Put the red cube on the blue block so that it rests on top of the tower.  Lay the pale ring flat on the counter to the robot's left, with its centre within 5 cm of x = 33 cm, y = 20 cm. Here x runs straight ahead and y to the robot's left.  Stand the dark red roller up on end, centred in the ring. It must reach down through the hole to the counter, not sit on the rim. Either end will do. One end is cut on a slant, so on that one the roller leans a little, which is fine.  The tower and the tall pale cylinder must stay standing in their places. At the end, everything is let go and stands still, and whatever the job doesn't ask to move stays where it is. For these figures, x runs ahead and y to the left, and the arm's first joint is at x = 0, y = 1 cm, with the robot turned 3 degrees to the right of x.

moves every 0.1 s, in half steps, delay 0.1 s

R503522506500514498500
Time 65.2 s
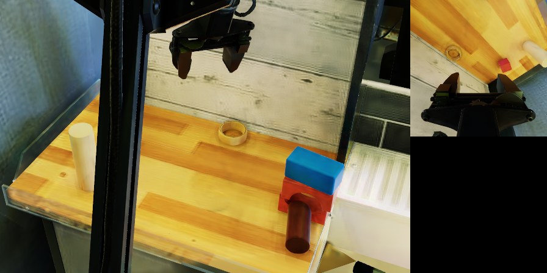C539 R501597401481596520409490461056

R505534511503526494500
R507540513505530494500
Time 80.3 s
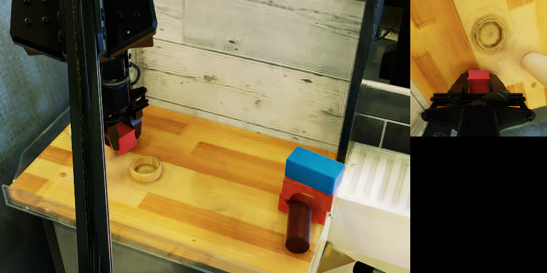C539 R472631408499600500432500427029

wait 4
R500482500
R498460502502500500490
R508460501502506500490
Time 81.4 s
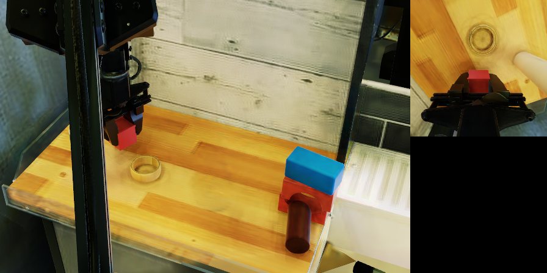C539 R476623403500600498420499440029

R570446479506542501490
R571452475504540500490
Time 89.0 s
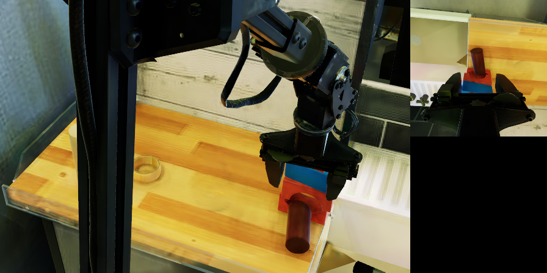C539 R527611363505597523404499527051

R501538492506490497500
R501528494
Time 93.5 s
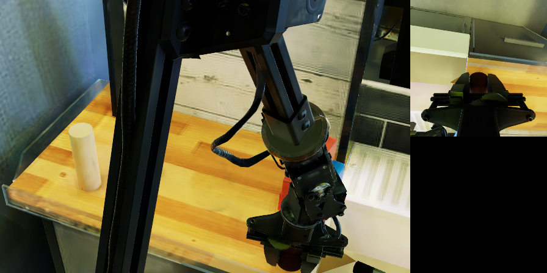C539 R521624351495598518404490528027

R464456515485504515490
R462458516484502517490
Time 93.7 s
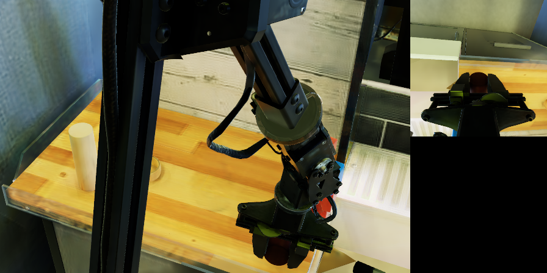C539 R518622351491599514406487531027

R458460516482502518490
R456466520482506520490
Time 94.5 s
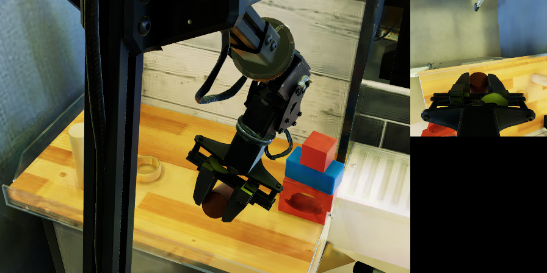C539 R500610359458590489420469552027

R450486535480506522490
R454490536482508522490
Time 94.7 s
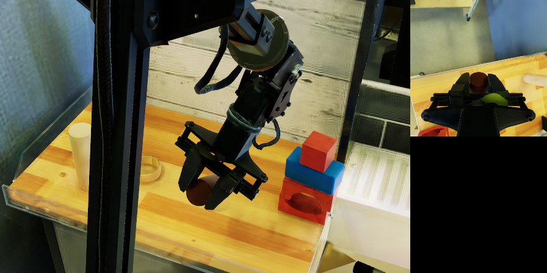C539 R496609362451586485425467557027

R454490536480508522490
R458494538480508522490
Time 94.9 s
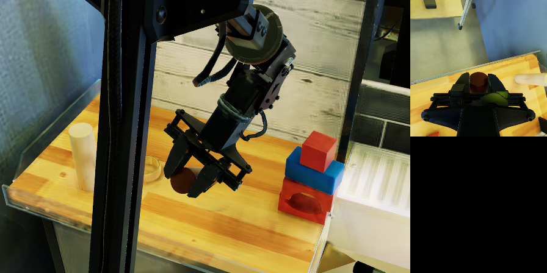C539 R493609365445582482429466562027

R458496542480506524490
R460500542480506524490
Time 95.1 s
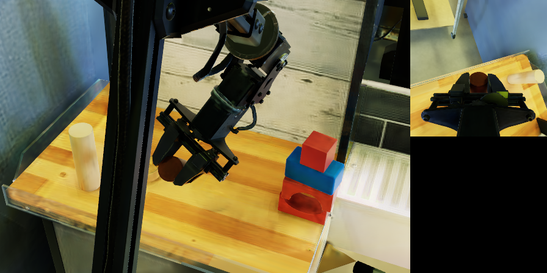C539 R489608369438575479435465567027

R464502543480508522490
R466504543480508522490
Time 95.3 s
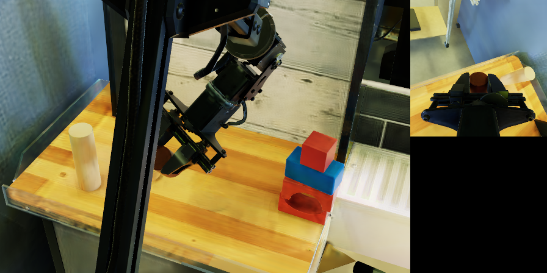C539 R486609374429566476442465573027

R468506545480506522490
R472510546480506524490
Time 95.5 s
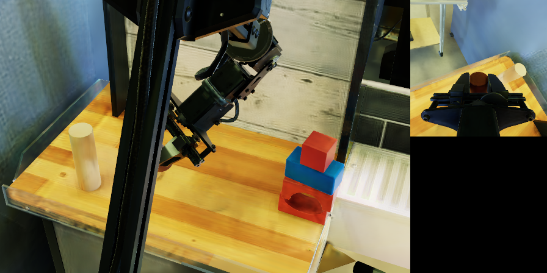C539 R484609377425561475446465577027

R476514546480508524490
R485510527487504513490
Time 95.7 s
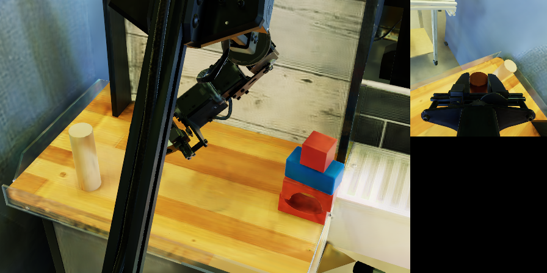C539 R482611383418551474453467582027

R490510523489502511490
R489506529489504515490
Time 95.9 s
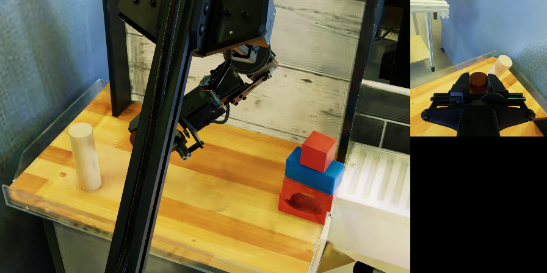C539 R481611384416548473455468584027

R489508529489504513490
R492506517493500509490
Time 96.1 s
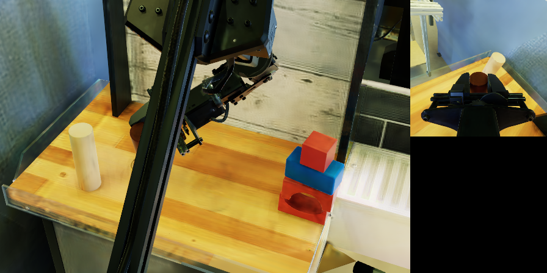C539 R481613387414543474459470586027

R491504513495498508490
R493506511493500507490
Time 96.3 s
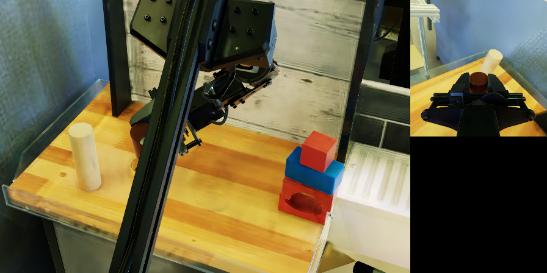C539 R481613388412540474460470587027

R493504507495500506490
R493504505
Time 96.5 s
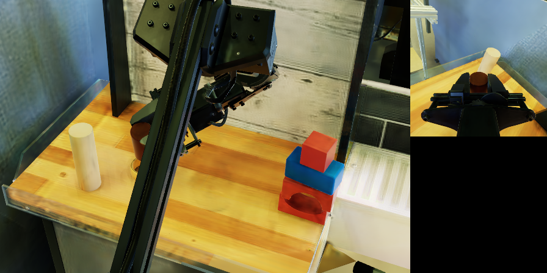C539 R480615389411538474462472588027

R493506505
R493508505500500500490
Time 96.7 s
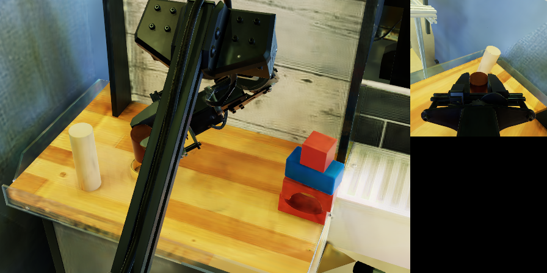C539 R481615389411538474462472588027

R493508505
R493502505
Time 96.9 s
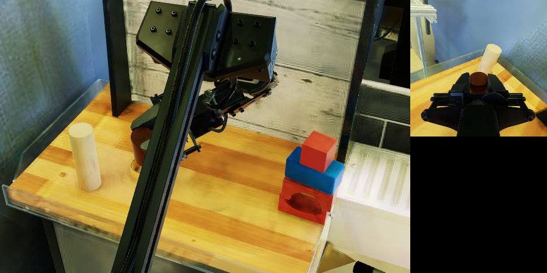C539 R480616389411537473462472588027

R493496505
R493494505
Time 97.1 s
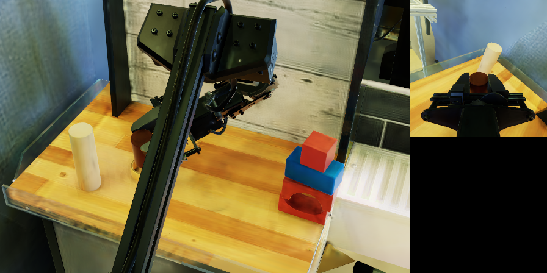C539 R480617389411537474462472588027

R494496503
R494496503
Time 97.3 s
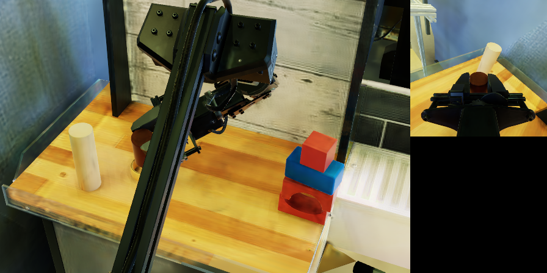C539 R480617390411538474462472588027

R494496503
R496496504
hold
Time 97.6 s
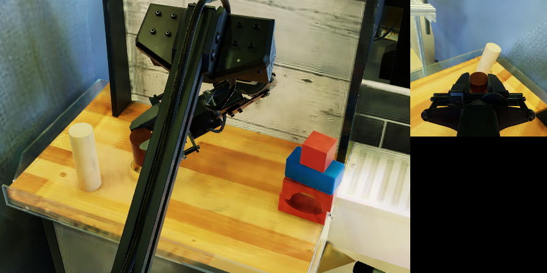C539 R480616390411538473462472588027

hold
hold
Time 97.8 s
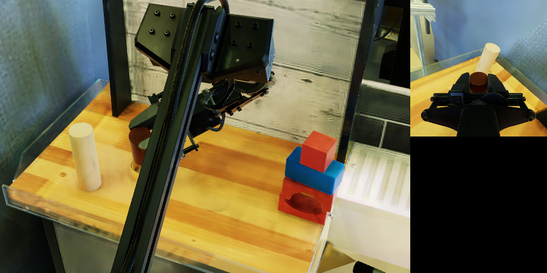C539 R480616390411538473462472588027

hold
R506508499502500502490
R510516497501498506490
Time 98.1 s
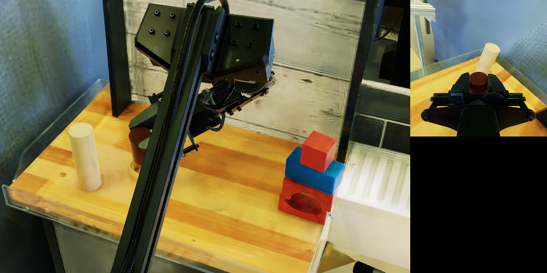C539 R480617390411537473462472588027

R508514499501498506490
R506514499
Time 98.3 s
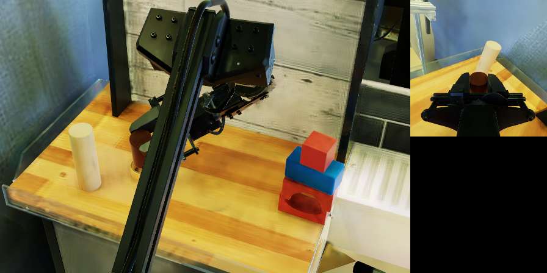C539 R480619390411536472461471588027

R504514500
R504514502
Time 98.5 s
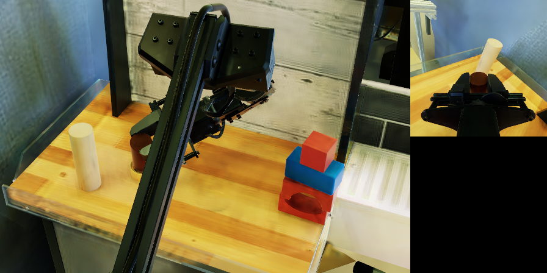C539 R480620391411536472461471587027

R504514502502502500490
R504512502
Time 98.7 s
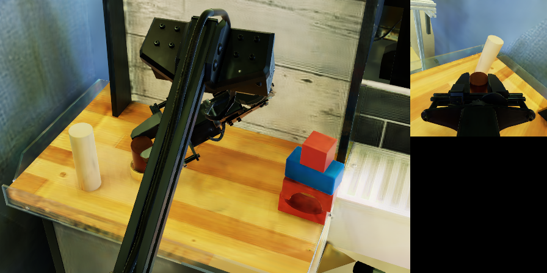C539 R480621391411536472461471588027

R504514500
R504510498
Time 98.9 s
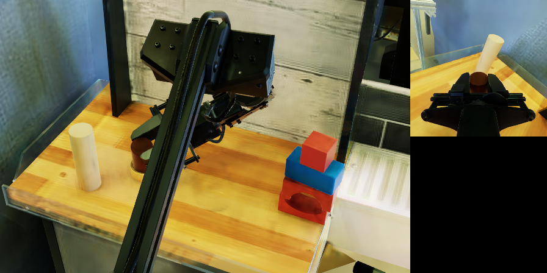C539 R480622391411536472461471588027

R504504498
R504504498
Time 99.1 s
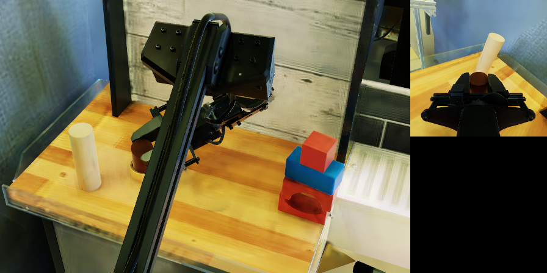C539 R480622391411535472461471587027

R504504498
R504502498
R504504498
R504504498
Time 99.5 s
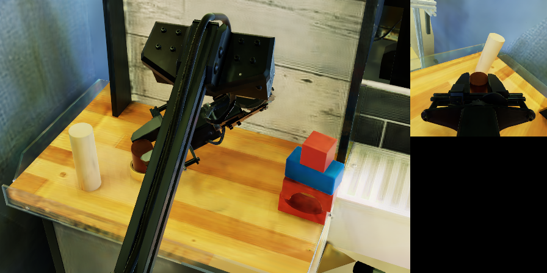C539 R480622391411535472461470587027

hold
hold
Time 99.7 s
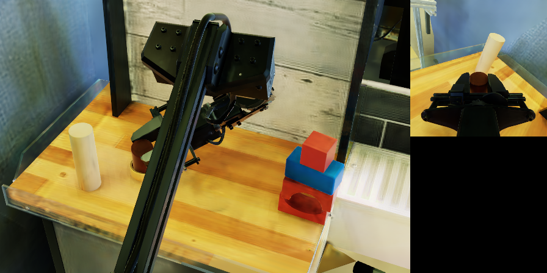C539 R480622391411535472461470587027

hold
R502502500498500500524
R502502500500500500524
R500502500500500500520
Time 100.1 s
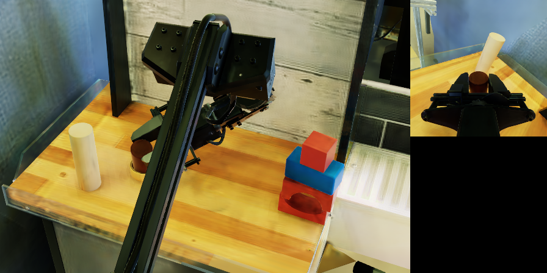C539 R480623391410535473462470587046

R500496500
R498496500
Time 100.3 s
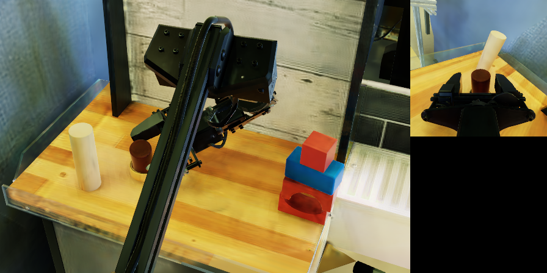C539 R481623390410535473462470588050

R496496500
hold
R496468500
R496438498498498502500
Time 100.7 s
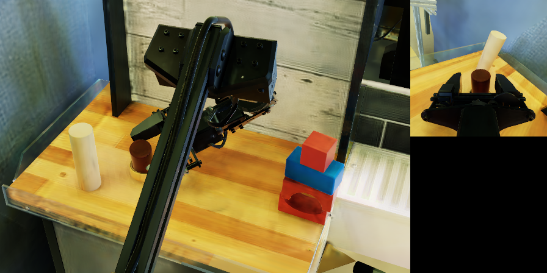C539 R481623390410535473462470588050

R494428495498496496500
R492424495501494488500
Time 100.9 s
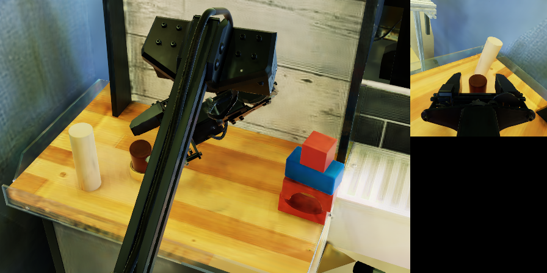C539 R481616391411536473462470587050

R494432495504498482500
R496436498508498481500
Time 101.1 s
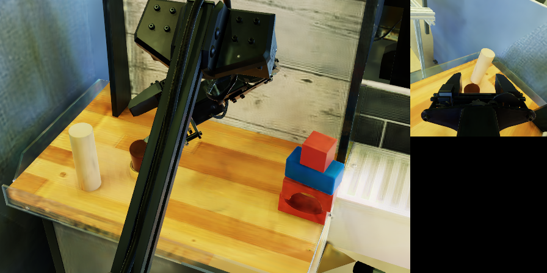C539 R481607391413541474460471587050

R496462498505498486500
R496486498501500494500
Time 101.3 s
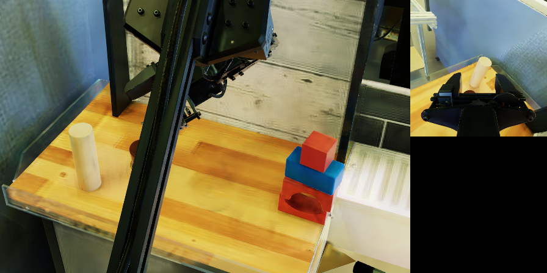C539 R480603391414545475459470586050

R496502496
R498504496
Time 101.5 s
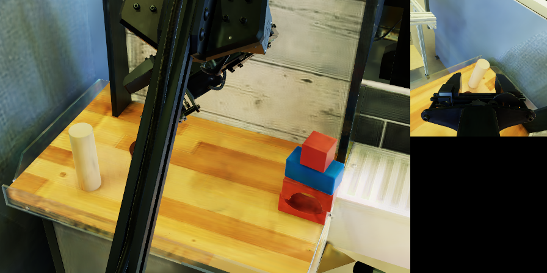C539 R480603391414545475459470586050

R498502496
R496502496
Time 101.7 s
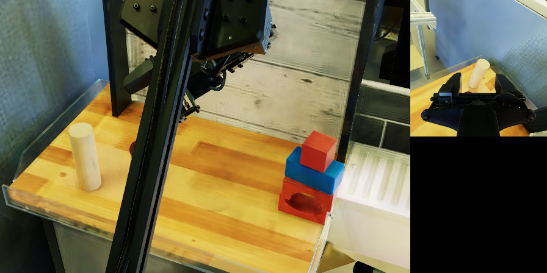C539 R480604391414545474459471586050

hold
hold
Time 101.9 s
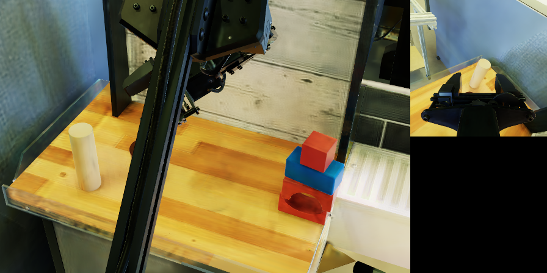C539 R480604390415545474459472587050

hold
hold
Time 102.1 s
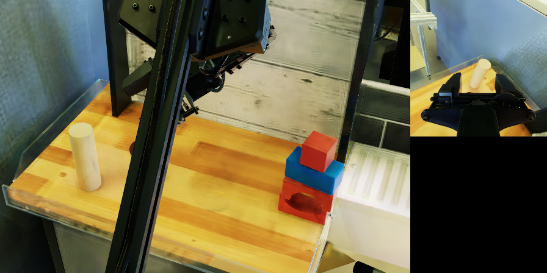C539 R480604390415545474459472586050

hold
hold
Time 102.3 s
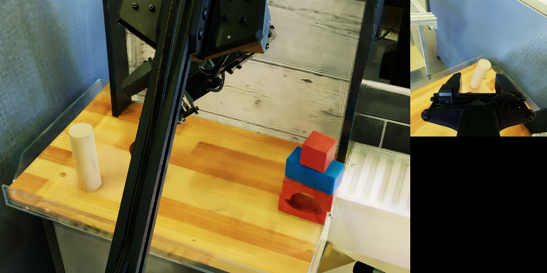C539 R480604390415545474459472586050

hold
hold
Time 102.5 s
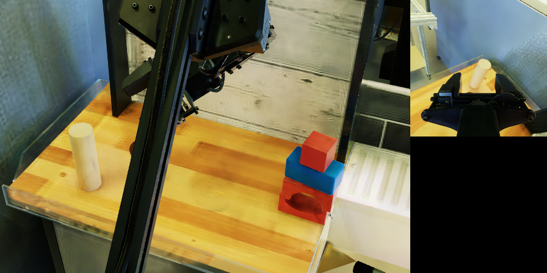C539 R480604390415545474459472587050

hold
hold
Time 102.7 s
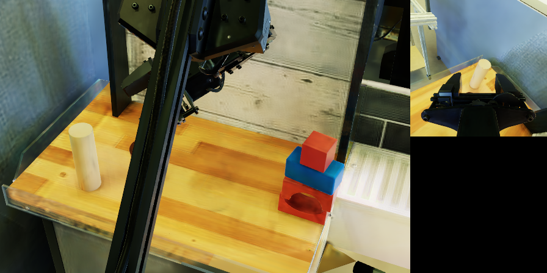C539 R480604390415545474459472587050

hold
hold
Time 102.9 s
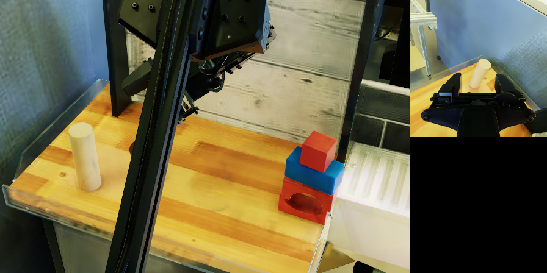C539 R480604390415545474459472587050

hold
hold
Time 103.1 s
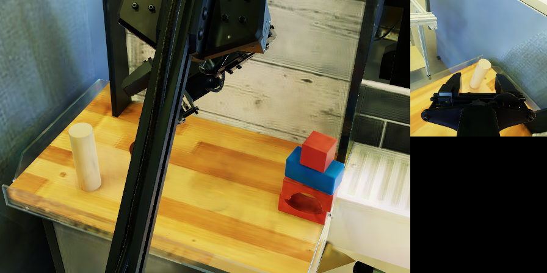C539 R480604390415545474459472587050

done
